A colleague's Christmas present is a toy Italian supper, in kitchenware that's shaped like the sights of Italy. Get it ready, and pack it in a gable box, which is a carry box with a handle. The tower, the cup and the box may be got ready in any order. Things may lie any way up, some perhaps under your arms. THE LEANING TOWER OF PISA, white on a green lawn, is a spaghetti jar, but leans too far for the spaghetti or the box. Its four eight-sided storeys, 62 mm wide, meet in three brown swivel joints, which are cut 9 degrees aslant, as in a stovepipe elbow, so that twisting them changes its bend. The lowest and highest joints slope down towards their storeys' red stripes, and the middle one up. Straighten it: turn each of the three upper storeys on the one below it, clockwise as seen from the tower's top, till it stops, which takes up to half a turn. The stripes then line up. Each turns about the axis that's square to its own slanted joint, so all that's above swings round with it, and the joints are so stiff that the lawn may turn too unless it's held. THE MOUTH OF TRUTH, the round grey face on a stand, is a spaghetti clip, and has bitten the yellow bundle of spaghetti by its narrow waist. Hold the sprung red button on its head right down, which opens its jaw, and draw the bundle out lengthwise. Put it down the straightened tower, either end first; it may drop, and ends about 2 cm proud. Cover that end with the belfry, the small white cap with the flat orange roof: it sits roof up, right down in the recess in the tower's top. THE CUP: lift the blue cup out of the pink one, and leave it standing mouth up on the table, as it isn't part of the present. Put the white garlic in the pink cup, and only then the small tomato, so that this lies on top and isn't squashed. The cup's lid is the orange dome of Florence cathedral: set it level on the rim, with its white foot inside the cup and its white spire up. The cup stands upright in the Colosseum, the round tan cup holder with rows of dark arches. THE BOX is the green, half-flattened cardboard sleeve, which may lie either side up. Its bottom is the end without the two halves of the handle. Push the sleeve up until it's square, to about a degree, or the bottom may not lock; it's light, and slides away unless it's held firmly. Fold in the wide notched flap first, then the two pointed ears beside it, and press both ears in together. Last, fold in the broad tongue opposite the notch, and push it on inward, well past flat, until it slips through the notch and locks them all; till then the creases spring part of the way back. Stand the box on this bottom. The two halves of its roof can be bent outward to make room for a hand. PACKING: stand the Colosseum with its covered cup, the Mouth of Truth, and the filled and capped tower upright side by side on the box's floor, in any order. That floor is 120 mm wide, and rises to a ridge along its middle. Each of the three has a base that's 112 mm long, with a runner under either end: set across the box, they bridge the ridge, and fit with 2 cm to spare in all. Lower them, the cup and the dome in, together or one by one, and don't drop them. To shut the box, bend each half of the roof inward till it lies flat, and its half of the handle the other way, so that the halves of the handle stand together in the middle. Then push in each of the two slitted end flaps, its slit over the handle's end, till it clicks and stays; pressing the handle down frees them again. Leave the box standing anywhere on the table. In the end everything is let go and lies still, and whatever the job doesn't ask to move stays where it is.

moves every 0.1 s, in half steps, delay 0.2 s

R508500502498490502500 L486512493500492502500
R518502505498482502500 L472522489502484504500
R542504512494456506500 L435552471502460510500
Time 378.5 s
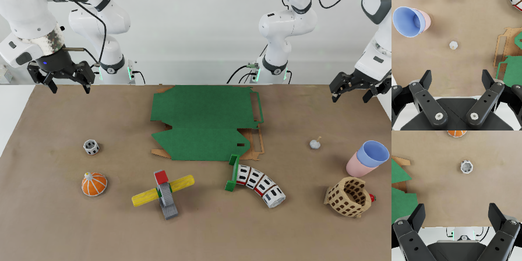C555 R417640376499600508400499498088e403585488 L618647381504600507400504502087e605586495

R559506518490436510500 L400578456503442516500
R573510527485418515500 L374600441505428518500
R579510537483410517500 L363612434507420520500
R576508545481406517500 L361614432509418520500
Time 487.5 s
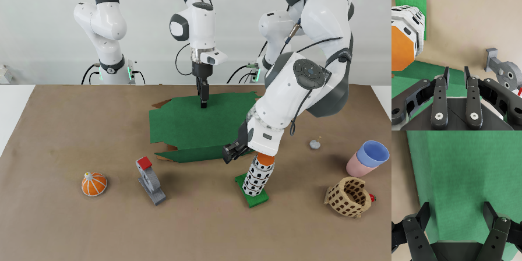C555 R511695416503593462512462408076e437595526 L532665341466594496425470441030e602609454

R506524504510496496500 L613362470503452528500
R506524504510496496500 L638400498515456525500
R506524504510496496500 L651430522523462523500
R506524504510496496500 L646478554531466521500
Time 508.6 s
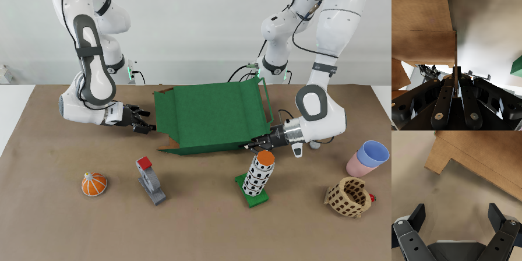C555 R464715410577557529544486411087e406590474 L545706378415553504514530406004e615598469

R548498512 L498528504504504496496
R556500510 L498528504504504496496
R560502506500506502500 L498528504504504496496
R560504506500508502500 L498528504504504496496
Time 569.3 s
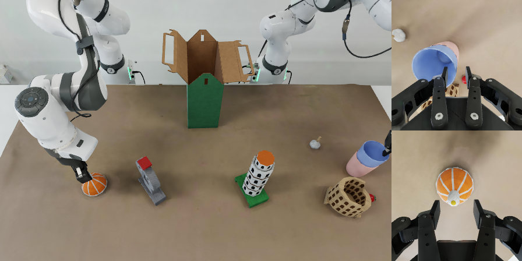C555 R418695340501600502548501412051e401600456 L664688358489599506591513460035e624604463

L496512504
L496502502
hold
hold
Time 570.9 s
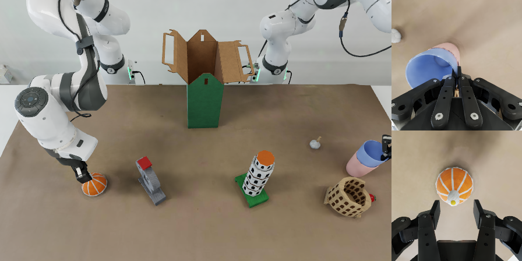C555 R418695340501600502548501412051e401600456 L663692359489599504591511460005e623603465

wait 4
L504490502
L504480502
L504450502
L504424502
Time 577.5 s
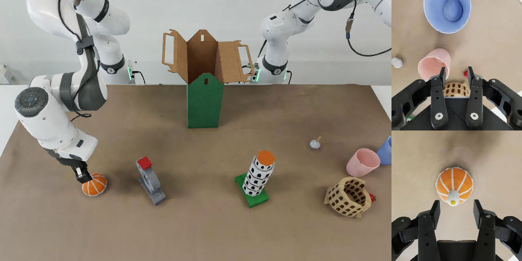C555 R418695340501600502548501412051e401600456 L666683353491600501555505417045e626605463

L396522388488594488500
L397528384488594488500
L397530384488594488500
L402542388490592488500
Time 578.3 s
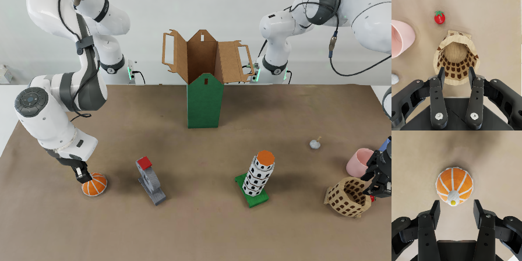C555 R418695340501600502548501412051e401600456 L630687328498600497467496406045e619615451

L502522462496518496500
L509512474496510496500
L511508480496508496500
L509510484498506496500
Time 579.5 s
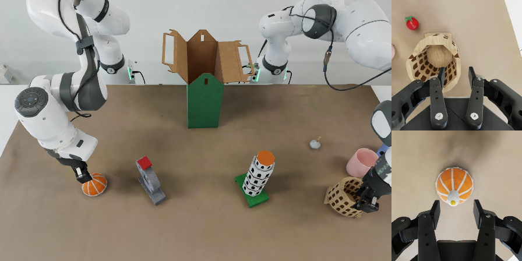C555 R418695340501600502548501412051e401600456 L629692321500600495454495412045e618623445

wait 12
L502508502
L502518502
L502540502
L500558500
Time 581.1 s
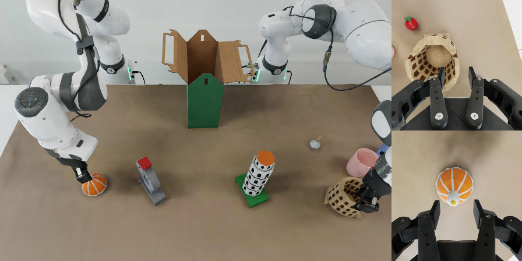C555 R418695340501600502548501412051e401600456 L628693321500600495454495412045e618623445

L500558500
L500550498
L502532498
L504516498
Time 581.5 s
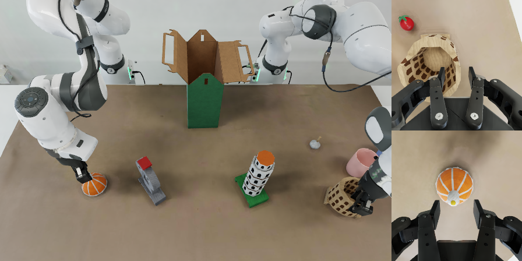C555 R418695340501600502548501412051e401600456 L628700321500600495453496412045e618623445

L504508496
L504504496
L504504496
L504504496
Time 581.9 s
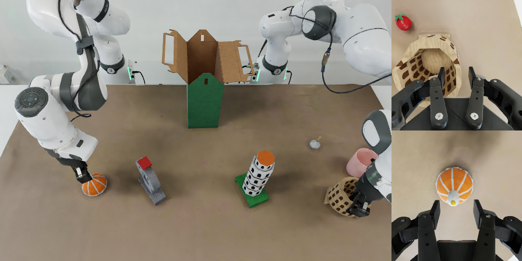C555 R418695340501600502548501412051e401600456 L628702321501600495453496412045e618624445

L502504496
L502504496
L500504498
hold
L498500498500498500460
L498500498500498500460
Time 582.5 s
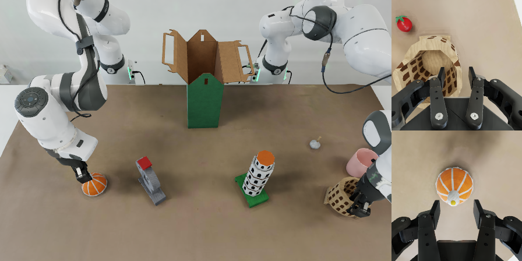C555 R418695340501600502548501412051e401600456 L629702321501600495453496412045e618624444

L496498498500498500460
L496498498500500500470
L498498498500500500485
L498500500500500502488
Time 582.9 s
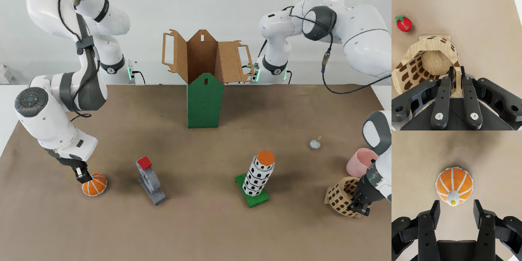C555 R418695340501600502548501412051e401600456 L629702321501600495454496411012e619624444

L498500500500500502488
L498500500500500502488
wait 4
L498490504
L498482508
L495456518
L495432530
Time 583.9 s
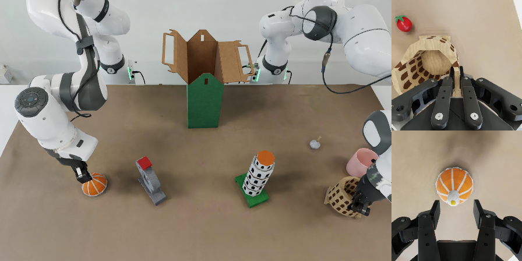C555 R418695340501600502548501412051e401600456 L629702321500600494454495411011e619624445

L474400555502498500490
L455378578502494500490
L430362605504490498490
L413358625504486500490
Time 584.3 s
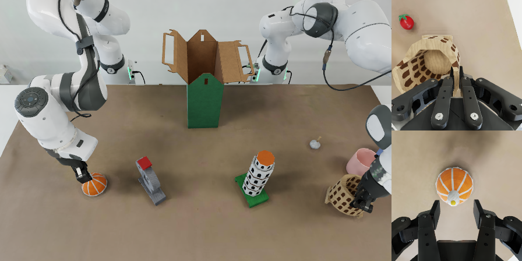C555 R418695340501600502548501412051e401600456 L626693322500600493454494411010e618619448

L404360638506486500490
L404366644506484500490
L406372644506484500490
L408376640506482500490
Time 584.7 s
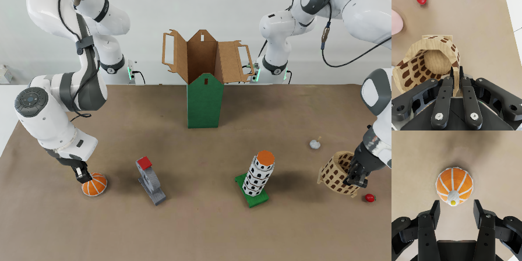C555 R418695340501600502548501412051e401600456 L612672335500600494460494409010e613606459

L410380639504482500490
L411380635504482500490
L409384634504484502490
L407384634504484502490
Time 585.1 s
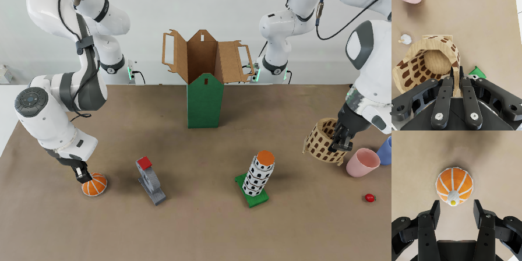C555 R418695340501600502548501412051e401600456 L598654350501600496467496406010e607595473

L405390634502484502490
L403394634502482502490
L398404638502482502490
L396410640502482502490
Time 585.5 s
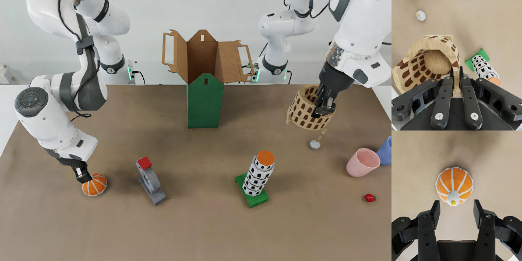C555 R418695340501600502548501412051e401600456 L582636366501600497474497404010e602590484

L392422642502482502490
L390432644502482502490
L388448648504482504490
L386462650504482504490
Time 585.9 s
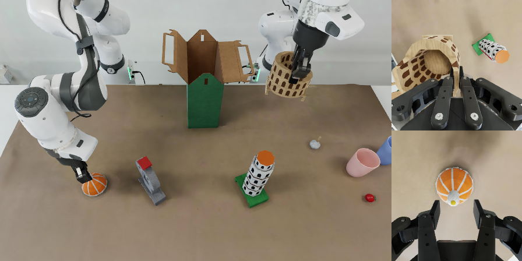C555 R418695340501600502548501412051e401600456 L565623383501600497482497402010e598587495

L386480652504484504490
L386494652502484502490
L388510652502482502490
L390520652502482502490
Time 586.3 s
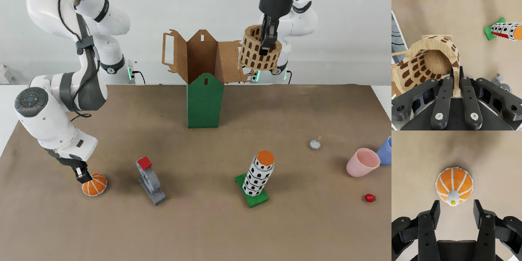C555 R418695340501600502548501412051e401600456 L545617402500600498489498401010e595586504

L394536650502482502490
L398546644502482502490
L405564632502482502490
L411576623500482504490
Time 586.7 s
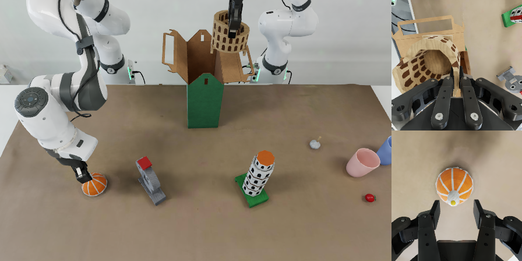C555 R418695340501600502548501412051e401600456 L525621423501600500496500400010e592585514

L436570596500484504490
L459556572500488504490
L488532544498490504490
L503514524498492506490
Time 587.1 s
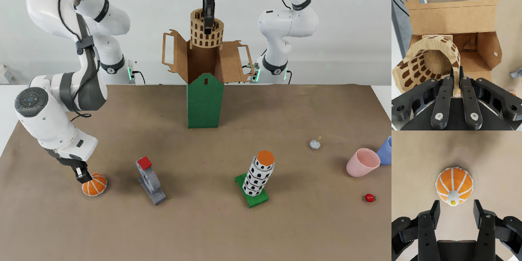C555 R418695340501600502548501412051e401600456 L511631438502600501502501400010e591586520

L509504514498494506490
L511500514500494506490
L511498514500494506490
L511498514500494506490
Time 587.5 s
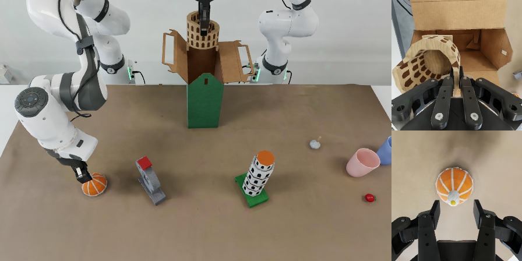C555 R418695340501600502548501412051e401600456 L510633439502600501503501400010e591586522

L512498512498496504490
L510498510
L506498508
L502500506
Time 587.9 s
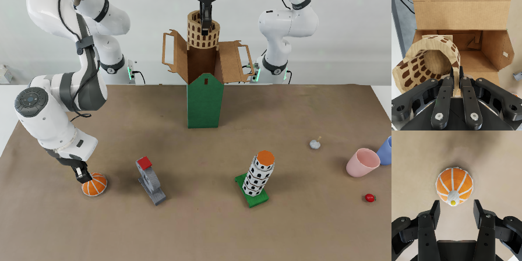C555 R418695340501600502548501412051e401600456 L511633440500600501506501400010e592586524

hold
L498502498
L496502496
L496500496
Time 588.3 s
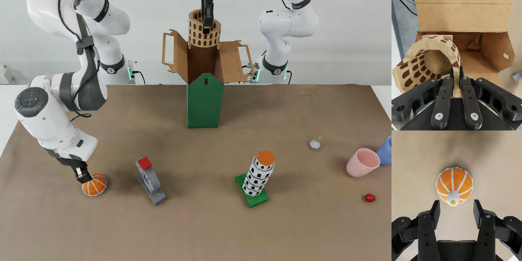C555 R418695340501600502548501412051e401600456 L512632442500600500507500400010e592586527

L496500496
L496500496
L496500496
L496500496
L496500496
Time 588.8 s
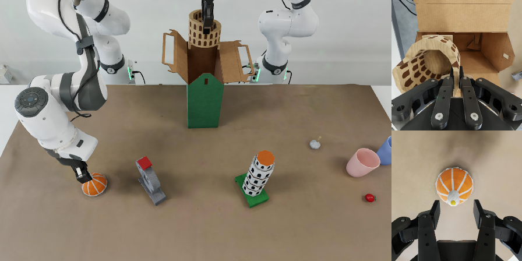C555 R418695340501600502548501412051e401600456 L512632441500600500506500400010e592586527

L496500498
L496498498
L496496498
L496496500
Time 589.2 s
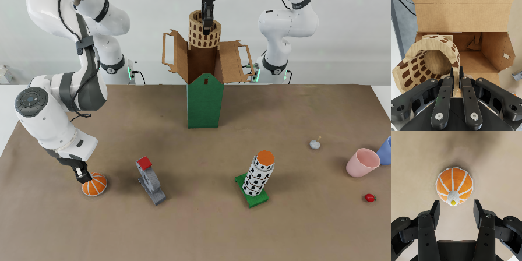C555 R418695340501600502548501412051e401600456 L512633441500600500506500400010e592586526

L498496500
hold
hold
hold
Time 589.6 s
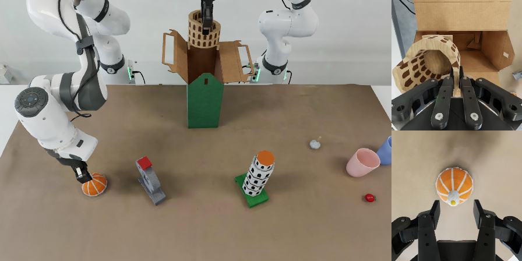C555 R418695340501600502548501412051e401600456 L511632441499600500505500400010e592586526

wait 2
L502504502
L502508502500500496490
L504512502500500494490
L504514502500500492490
L506512500500500492490
L506510498498500492490
L508506496496498494490
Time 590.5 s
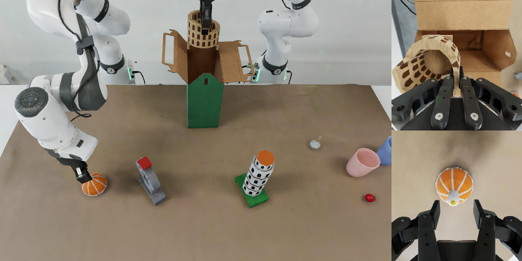C555 R418695340501600502548501412051e401600456 L510634442500600502504502400010e592586525

L510504494496498494490
L510502494496498494490
L510502494496498494490
L508502496496498496490
